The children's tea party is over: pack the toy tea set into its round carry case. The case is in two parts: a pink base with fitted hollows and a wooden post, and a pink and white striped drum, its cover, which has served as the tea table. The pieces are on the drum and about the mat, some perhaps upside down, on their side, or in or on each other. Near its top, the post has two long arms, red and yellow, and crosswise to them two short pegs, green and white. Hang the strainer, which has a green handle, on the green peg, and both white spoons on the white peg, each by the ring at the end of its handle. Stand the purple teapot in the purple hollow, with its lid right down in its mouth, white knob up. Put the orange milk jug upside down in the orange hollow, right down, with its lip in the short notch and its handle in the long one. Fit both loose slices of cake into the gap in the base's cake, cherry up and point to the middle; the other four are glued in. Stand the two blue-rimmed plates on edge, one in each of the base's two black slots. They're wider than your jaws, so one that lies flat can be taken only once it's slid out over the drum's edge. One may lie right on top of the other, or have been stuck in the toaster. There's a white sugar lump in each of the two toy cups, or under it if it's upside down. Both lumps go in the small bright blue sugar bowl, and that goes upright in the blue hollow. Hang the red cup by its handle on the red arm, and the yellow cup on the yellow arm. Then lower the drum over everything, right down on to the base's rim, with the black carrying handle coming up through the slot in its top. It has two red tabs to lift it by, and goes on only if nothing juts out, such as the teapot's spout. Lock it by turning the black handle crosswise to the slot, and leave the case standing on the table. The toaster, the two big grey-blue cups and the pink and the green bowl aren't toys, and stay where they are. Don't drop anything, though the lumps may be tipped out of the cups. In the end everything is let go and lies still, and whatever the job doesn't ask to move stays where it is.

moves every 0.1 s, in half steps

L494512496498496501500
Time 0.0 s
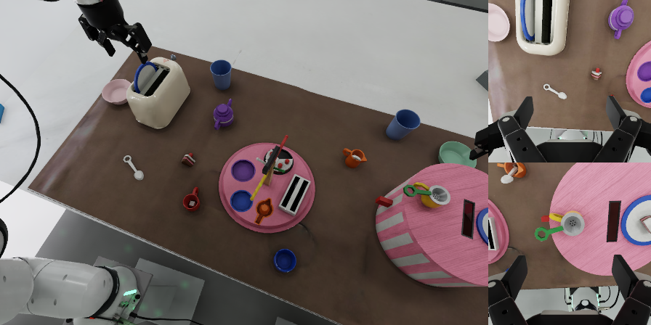C565 R625620304499600505589503455087e586578191 L429622381501600504595500469088e397580266

L490522491497492499500
L477546481493480498500
L468566474493472498500
L469566471494472496500
L466570464494470496500
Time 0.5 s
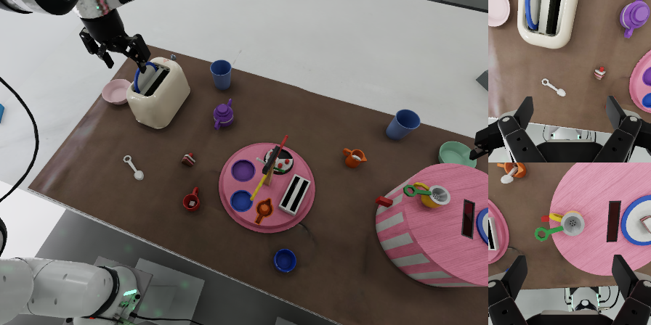C565 R625620304499600505589503455087e586578191 L425632380500600499598500481088e397580266

L465570456493466494500
L466568453493466494500
L466572451493464494460
L464576452493464494460
L468572452495464493460
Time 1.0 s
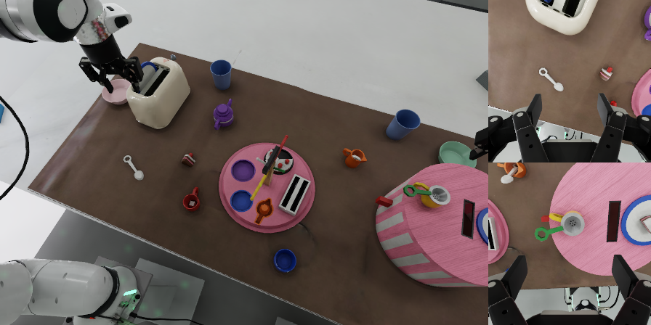C565 R625620304499600505589503455087e586578191 L417646374501600492600499501062e396580262

L468572452494464491463
L468574452494462491478
L470566456495464493486
L470568456495464493500
L470570456493464494500
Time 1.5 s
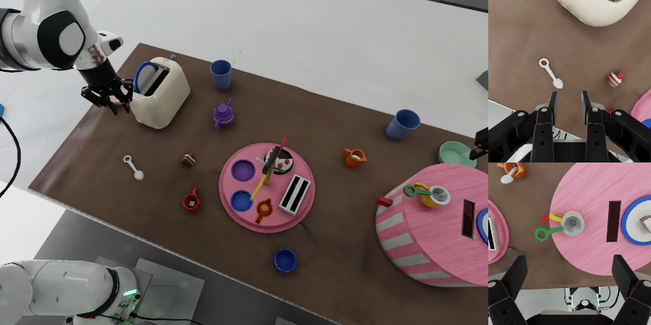C565 R625620304499600505589503455087e586578191 L410661369505599487597498522033e395579259

L472566457495464493500
L472568457495464493500
L470570456495462493500
L472566457495464493500
L472568457493464494500
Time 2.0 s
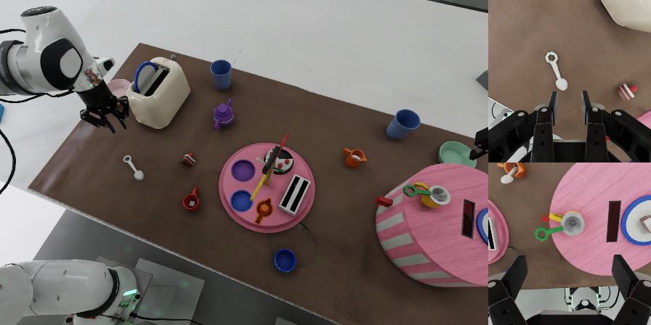C565 R625620304499600505589503455087e586578191 L403675363509598482591499542033e394579259

L470570458493464494500
L471568460493464494500
L476574462495466493500
L482578466496468495500
L489570472498474494500
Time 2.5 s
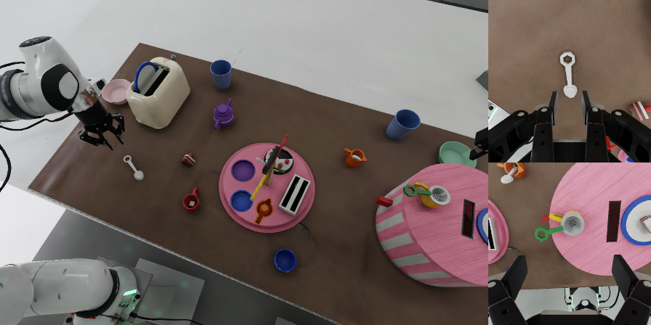C565 R625620304499600505589503455087e586578191 L397689356514597479581501559033e393579259

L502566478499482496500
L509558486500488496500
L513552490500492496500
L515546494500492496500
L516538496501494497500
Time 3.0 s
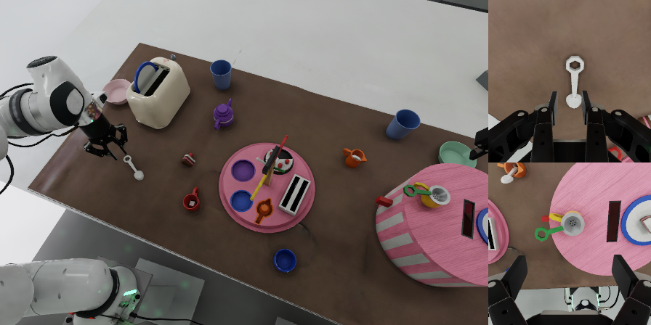C565 R625620304499600505589503455087e586578191 L396699353516597479578501563033e393579260

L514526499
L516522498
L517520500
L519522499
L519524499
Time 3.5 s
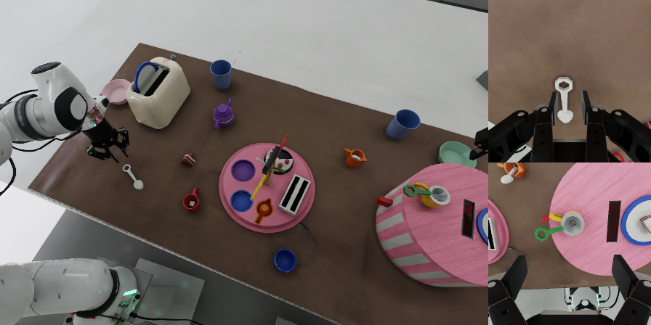C565 R625620304499600505589503455087e586578191 L396702352515597480578501563033e393580261

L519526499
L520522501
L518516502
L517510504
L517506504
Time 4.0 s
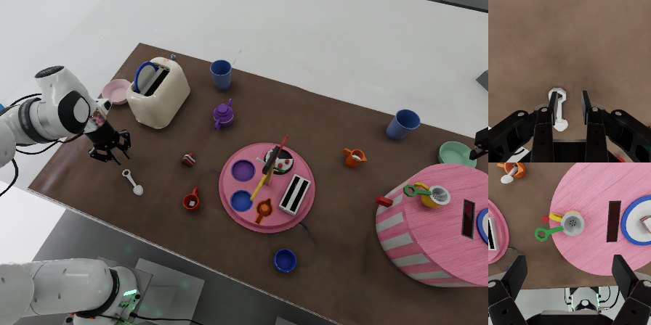C565 R625620304499600505589503455087e586578191 L397705352515597480577501563033e393580262

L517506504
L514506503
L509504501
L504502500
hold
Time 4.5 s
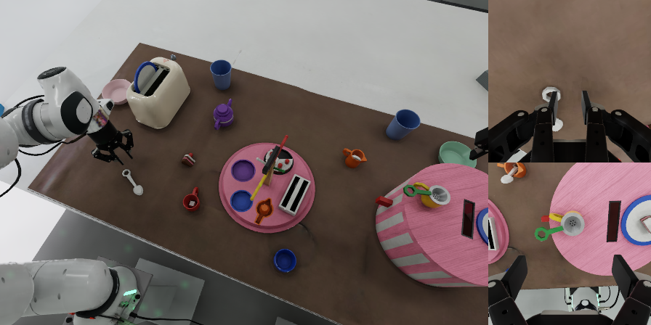C565 R625620304499600505589503455087e586578191 L399706352517597480577500564033e393580262

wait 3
L500500489
L503500480
L506500461
L507496452
L507490448
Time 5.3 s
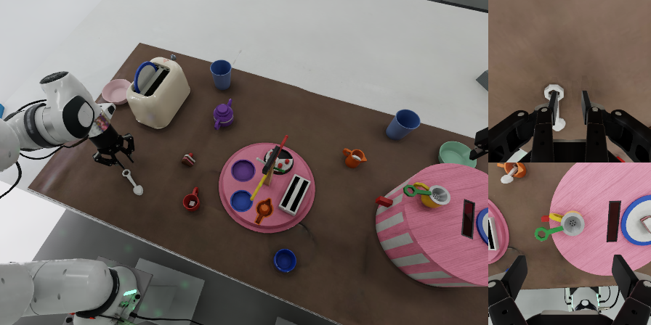C565 R625620304499600505589503455087e586578191 L400708348517596478577501564033e393580262

L506484450
L505480457
L504482462
L504484466
L505486468
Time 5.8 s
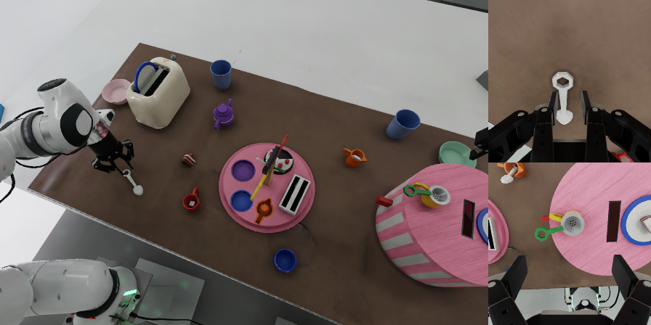C565 R625620304499600505589503455087e586578191 L400707343517596479577501564033e393579256

L505486470
L505486470
L505486474
L503486480
L503486486
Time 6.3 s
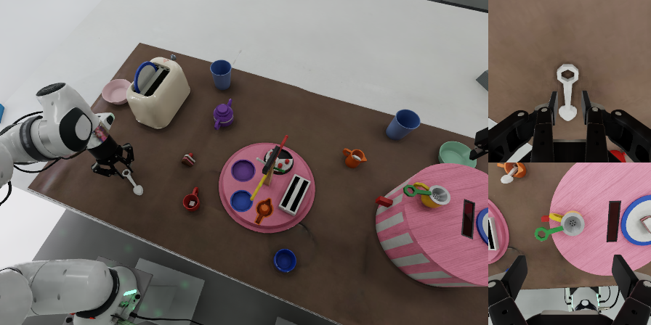C565 R625620304499600505589503455087e586578191 L401707340517596479577501564033e393579253

L502486488
L503486490
L501486491
L502490493
L500494496
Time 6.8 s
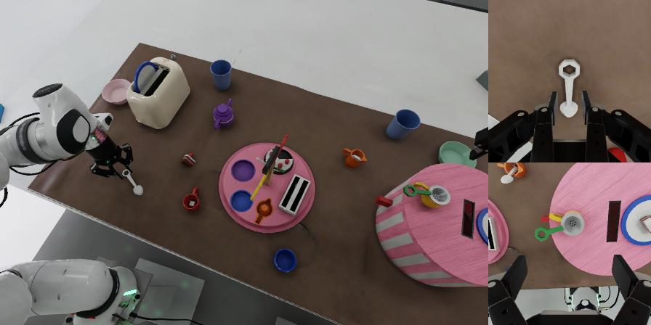C565 R625620304499600505589503455087e586578191 L401705339517597481576499565033e394579249

hold
hold
hold
hold
hold
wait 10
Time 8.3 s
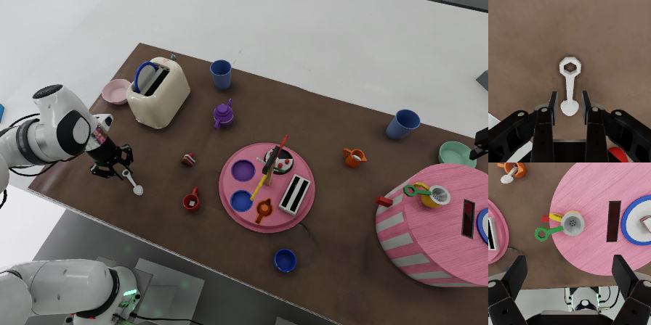C565 R625620304499600505589503455087e586578191 L401706338517597481576500564033e394579249

hold
hold
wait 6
L501504497
L502510495
L504516494
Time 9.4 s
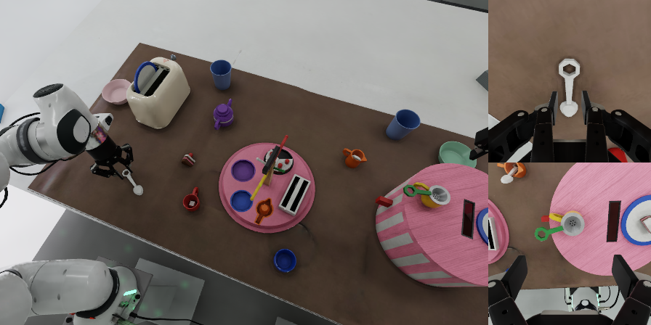C565 R625620304499600505589503455087e586578191 L401706339517597480576500564033e394579250

L506520493
L506524493
L504528494
L505526496
L505528496
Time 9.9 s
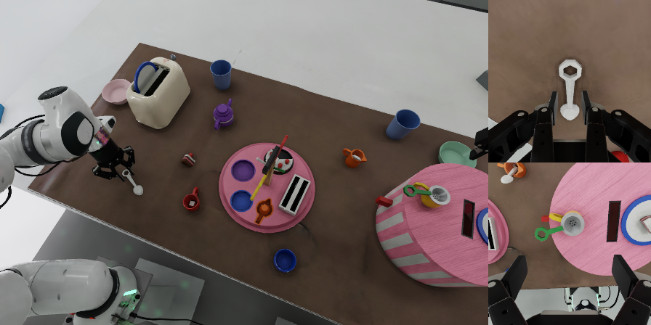C565 R625620304499600505589503455087e586578191 L401709338516596479577501564033e394579252

L507528495
L507524495
L507526495
L507526495
L507522495
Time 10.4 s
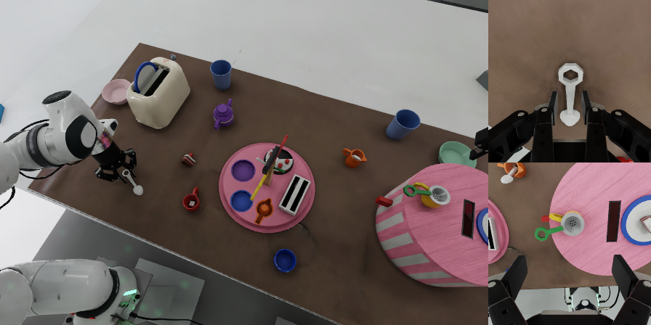C565 R625620304499600505589503455087e586578191 L402712337516596479576501564033e394579253

L507518497
L506514498
L506512498
L506510498
L506510498
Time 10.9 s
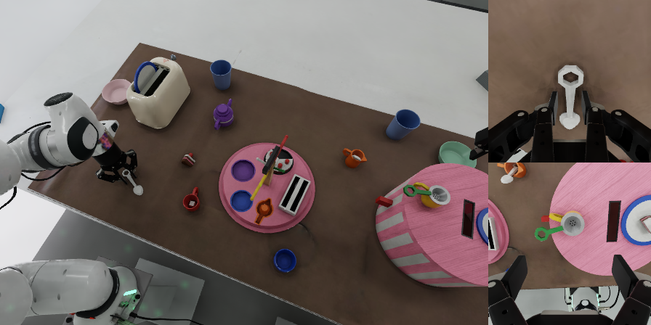C565 R625620304499600505589503455087e586578191 L402713337517596479576501565033e394579254

L506508498
L506506498
L500500500500500500500
hold
hold
hold
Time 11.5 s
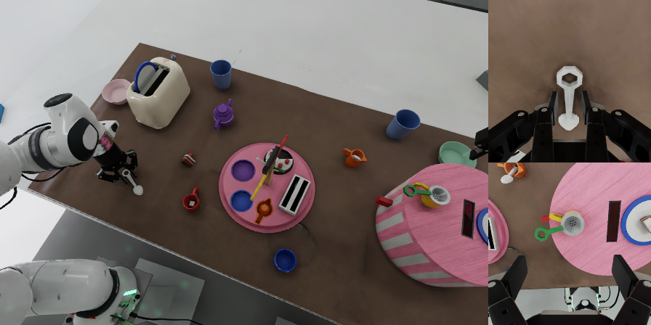C565 R625620304499600505589503455087e586578191 L402713337517596480576500565033e394579254

L500500500500500500468
L500500500500500500468
L500500500500500500469
L496502495498500501486
L493502494498500501490
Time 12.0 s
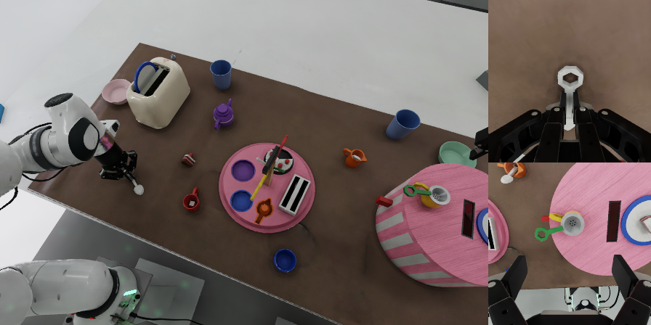C565 R625620304499600505589503455087e586578191 L403713338517597481576500565010e394579254

L493502494498500501490
L493502494498500501490
L493502494
L493502494
L494502496
L494502496
L494502496
L494502496
L494502496
L494502496
L494502496
L494502496
L494502496
L494502496
L494484496
L494466496
L505450507505510496490
L517434517512520491490
L532426532520530486490
L544424541526536479490
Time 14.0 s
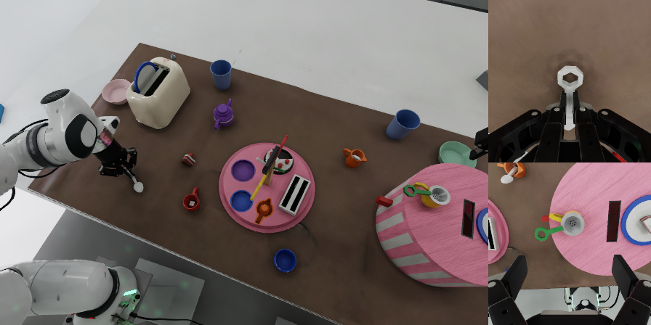C565 R625620304499600505589503455087e586578191 L405709340519597483582494557010e393579251

L549428543527540476490
L550432545529542476490
L551436549531542475490
L552436550531540475490
L551436553531540475490
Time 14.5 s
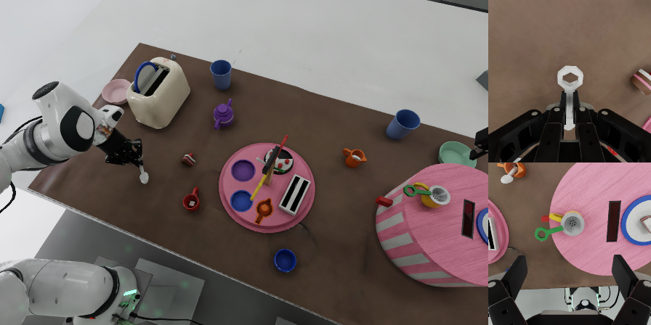C565 R625620304499600505589503455087e586578191 L414701347531595492591473531010e392579249

L551436553532542477490
L552436555532542477490
L554436554532542477490
L554438554531542475490
L554440554531542475490
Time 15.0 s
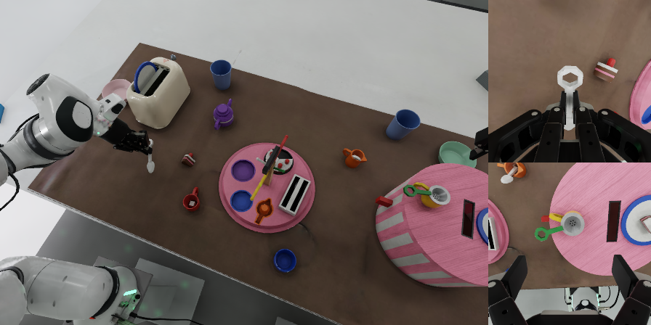C565 R625620304499600505589503455087e586578191 L423693355544590500590456501010e390579249

L554444554531542475490
L557448553529542476490
L560452549529542476490
L565454545527544476490
L567454540527544476490
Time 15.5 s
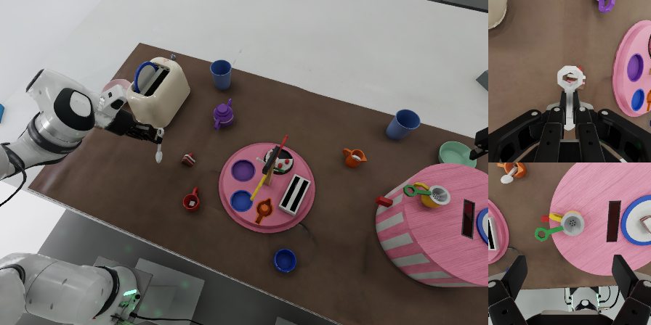C565 R625620304499600505589503455087e586578191 L433687361557582503579447469010e389579252

L570454537527544476490
L573454533528544474490
L574456531528544474490
L576456528528544474490
L576456528529544476490
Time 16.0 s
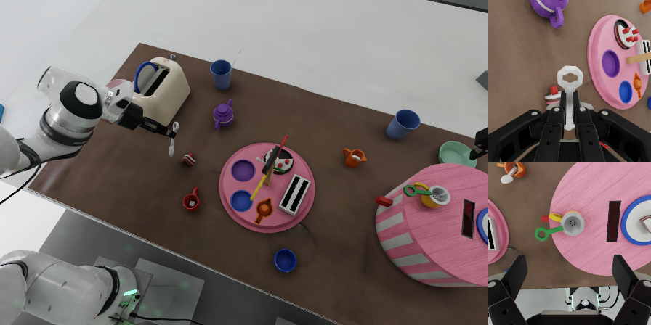C565 R625620304499600505589503455087e586578191 L446682363568573500559444441010e390579257

L577458526529544476490
L576458524529546476490
L576462519528546474490
L575464516530544473490
L573470510530544473490
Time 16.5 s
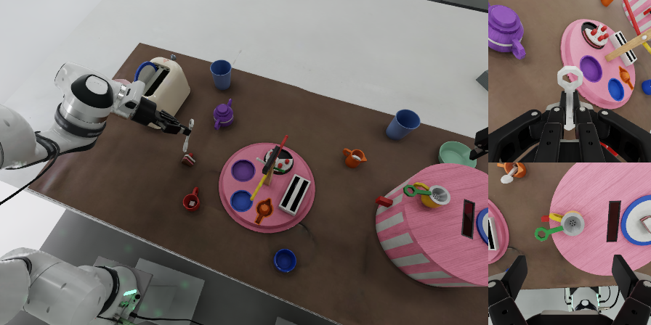C565 R625620304499600505589503455087e586578191 L458678363577563492532450419010e393580264

L572472502530544473490
L571474496530544473490
L572476491530544473490
L571478485530544473490
L571480483530544473490
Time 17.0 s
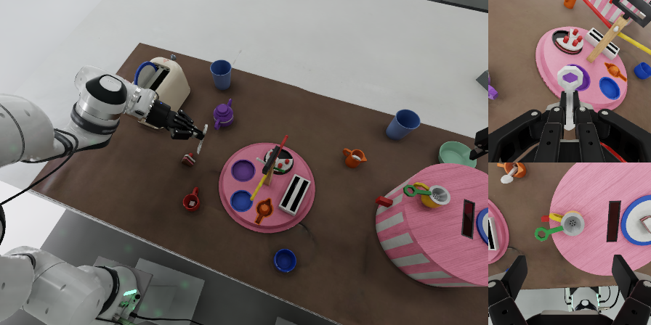C565 R625620304499600505589503455087e586578191 L470678358582554480502463407010e396581270

L572482480530544473490
L574482480530544473490
L573482478529544471490
L573482478529544471490
L573482478529544471490
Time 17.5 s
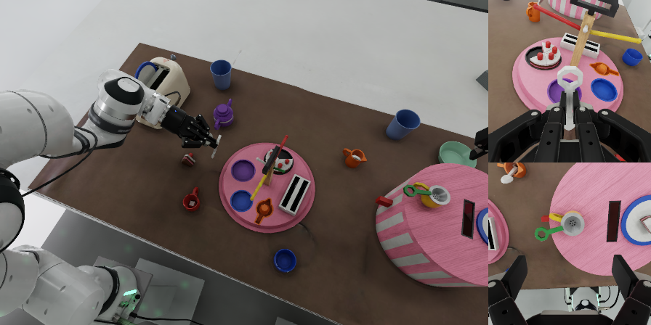C565 R625620304499600505589503455087e586578191 L481679351582547467472482406010e400583275

L574482480529544471490
L581486477525536475490
L585488475520530479490
L569486484513520484490
L563486486508512488490
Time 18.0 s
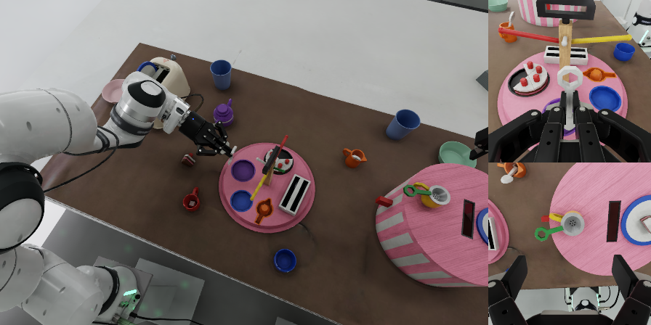C565 R625620304499600505589503455087e586578191 L493680344579544456453496412010e404584279

L556486491507506491490
L555488493505504491490
L551488493505502491490
L545490495504502494490
L533488502504502494490
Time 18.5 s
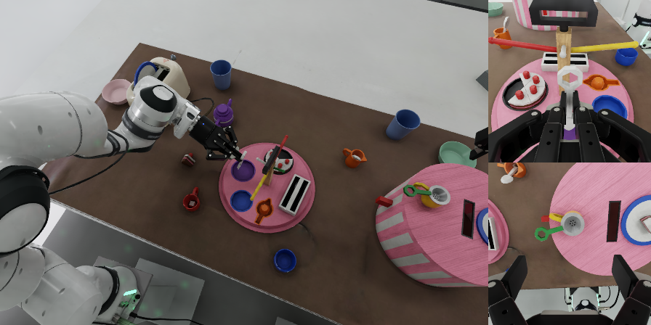C565 R625620304499600505589503455087e586578191 L500681340578543455452497412010e406585279

L529486503504502494490
L529486503504500494490
L531486503503500492490
L534486499503500492490
L533488498504500494490
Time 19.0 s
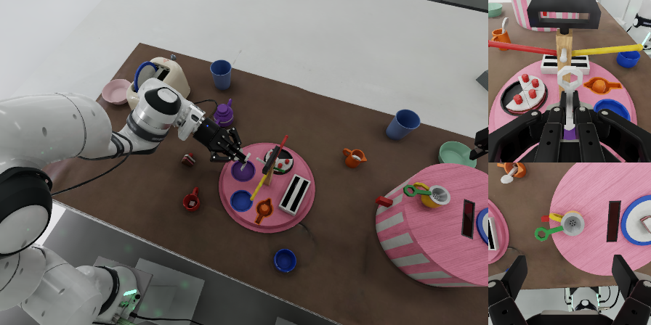C565 R625620304499600505589503455087e586578191 L503682339579543455452497412010e407585280

L530488499504500494490
L524486501504502494490
L519484503504502494490
L516482507504500494490
L514482509504500494490
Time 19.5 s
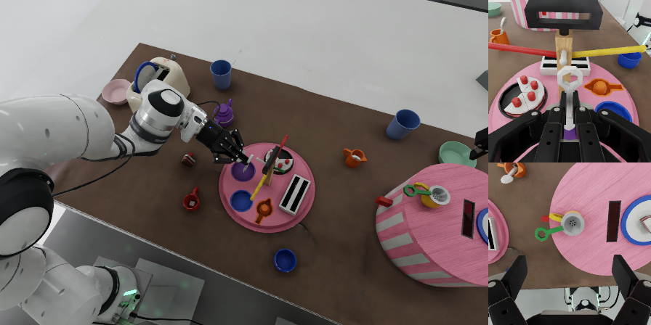C565 R625620304499600505589503455087e586578191 L504682338578543456452498412010e408585279

L516482507503500492490
L514482507502500495490
L509486507
L505490507
L502494506
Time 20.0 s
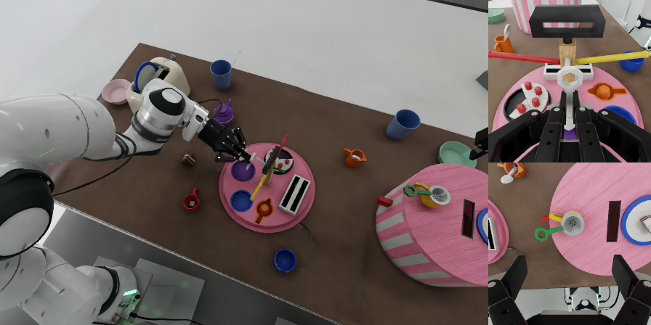C565 R625620304499600505589503455087e586578191 L506680339579542456452500412010e408585279

hold
hold
hold
hold
hold
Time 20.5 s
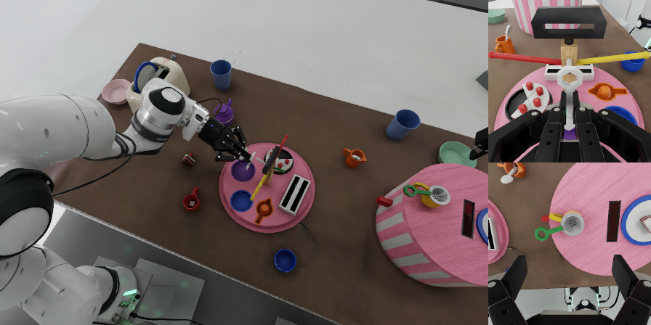C565 R625620304499600505589503455087e586578191 L506680339580542456452500412010e408585279

hold
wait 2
L502502499
L502504499
L504504499
L506502498
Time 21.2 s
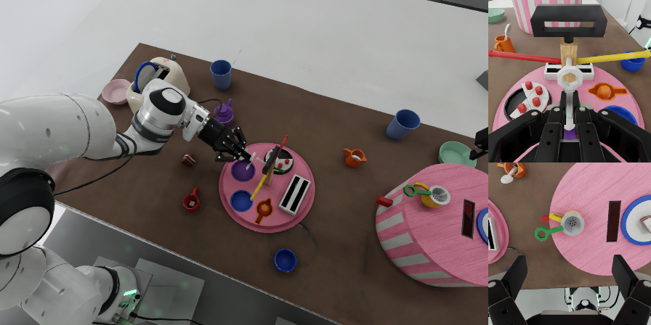C565 R625620304499600505589503455087e586578191 L506681339580542456452500412010e408585280

L506500498
L506500500
L506500500
L506500500
L506502500
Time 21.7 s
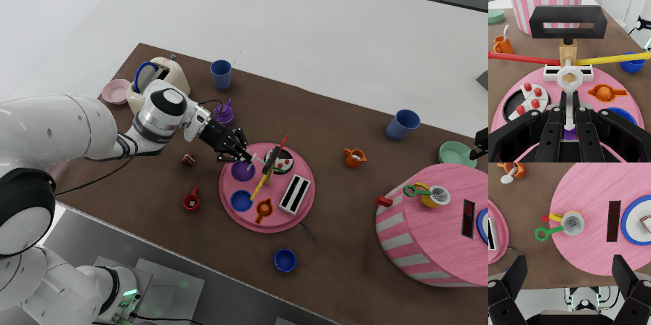C565 R625620304499600505589503455087e586578191 L507681339580541456452499413010e408585280

L506502500
L506502500
L507502502
L507502502
L507504502
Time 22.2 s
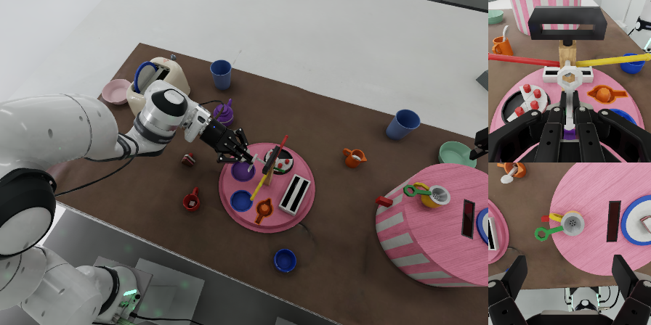C565 R625620304499600505589503455087e586578191 L508681338580541455451499413010e408586280

L511504500
L514506499
L517506495
L519506495
L521508494
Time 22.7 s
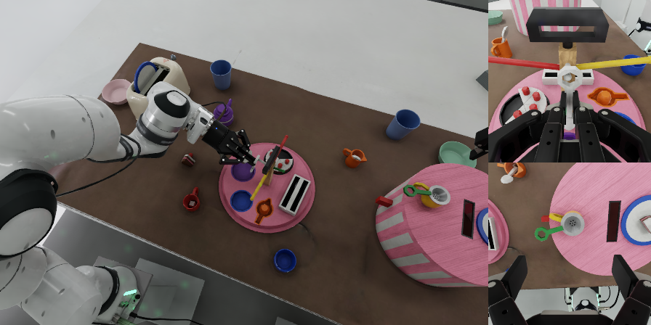C565 R625620304499600505589503455087e586578191 L510681337580541455451499413010e409586280

L521508494
L521508494
L523508493
L523508493
L523508493
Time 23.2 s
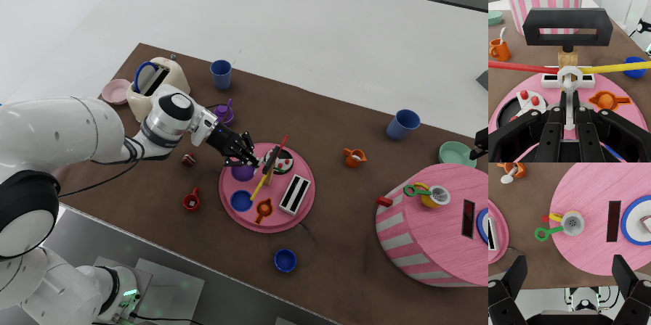C565 R625620304499600505589503455087e586578191 L512682336580540455452499413010e410586280

L519510495
L517512495
L512510497
L511508500
L509506501
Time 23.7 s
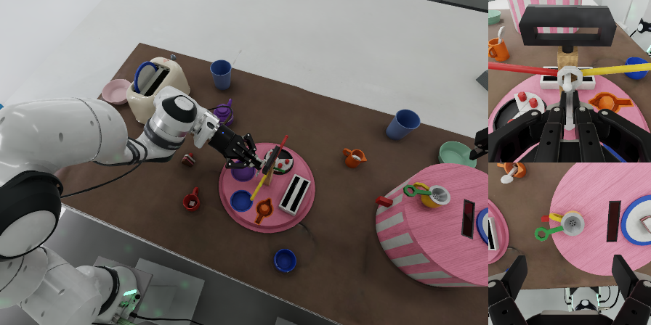C565 R625620304499600505589503455087e586578191 L514683335580540455452499413010e410586280

L507504502
L507504502
L507504502
L506504500
L504502500
hold
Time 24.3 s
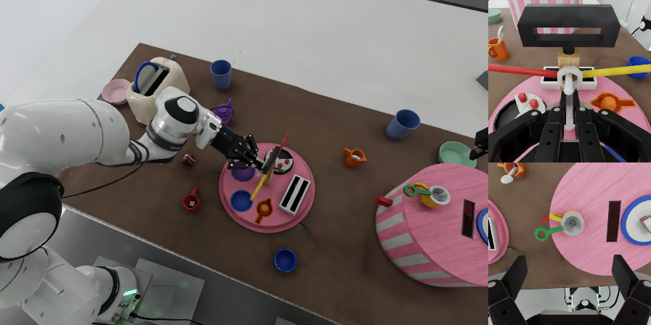C565 R625620304499600505589503455087e586578191 L515683334579542456452499412010e411586280

L497500503
hold
hold
hold
hold
hold
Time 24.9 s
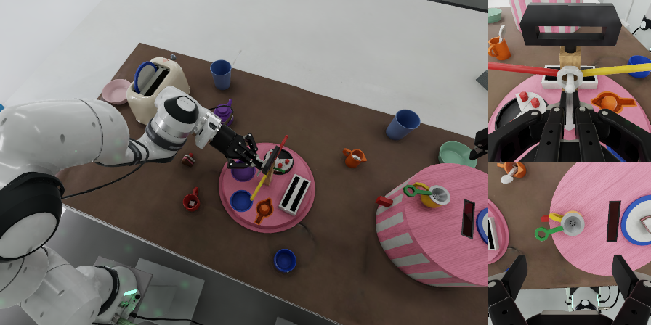C565 R625620304499600505589503455087e586578191 L515683335580542456452500412010e411586280

L499500498500502500514
L499500498500502500514
L499500498500502500514
L499500498500502500505
hold
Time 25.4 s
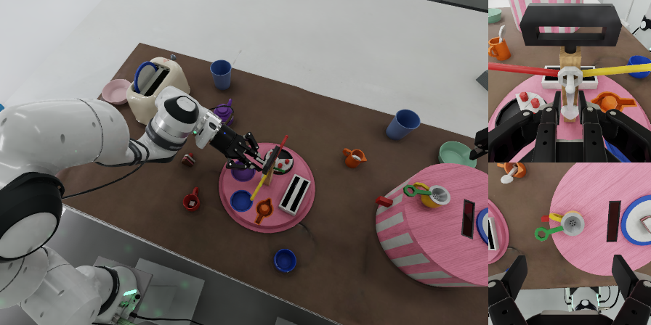C565 R625620304499600505589503455087e586578191 L515683335580542456452500412024e411586280

hold
hold
hold
hold
hold
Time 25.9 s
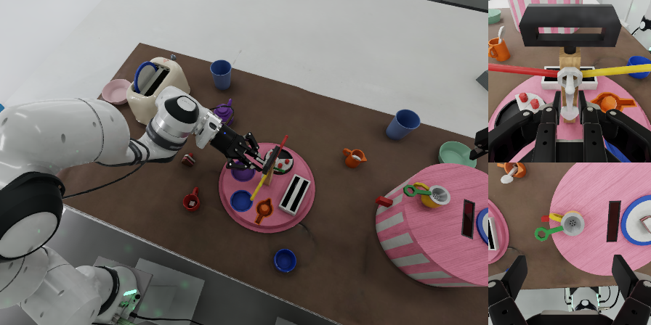C565 R625620304499600505589503455087e586578191 L515683335580542456452500412024e411586280

hold
R497506503501496497500 L487496505
R492512507503490497500 L477490511
R481528516506478493500 L455478522501498502500
R471544524508466488500 L434466530500494504500
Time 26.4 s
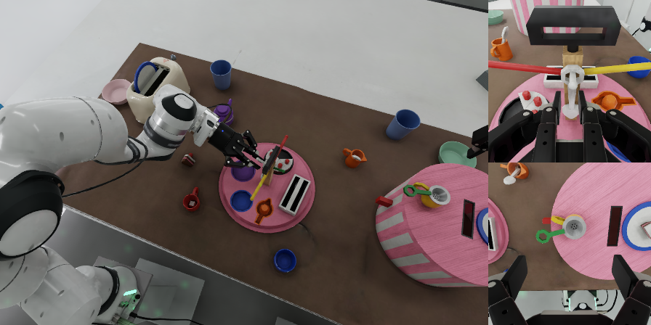C565 R624622306499600507592503460087e586578191 L513682337580541456452500412024e410586280

R463560525511458485500 L418454526494484511500
R459566521512452480500 L408442517488472518500
R458564512513450480500 L403434504484462524500
R455562507513450478500 L400432492483458528500
R457558504513450480460 L400436486484454530500
